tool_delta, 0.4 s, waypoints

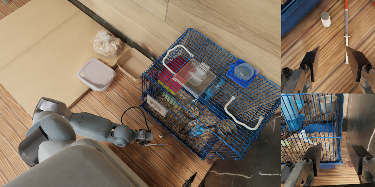R 265 837 -79, 60 42 68, 75 0 -66, 41. L 56 1078 123, 49 87 7, 6 4 -100, 41. Camera 1197, 0 93 36, 100 0 0

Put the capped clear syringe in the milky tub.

R500500500500500500499 L534532523491502497499
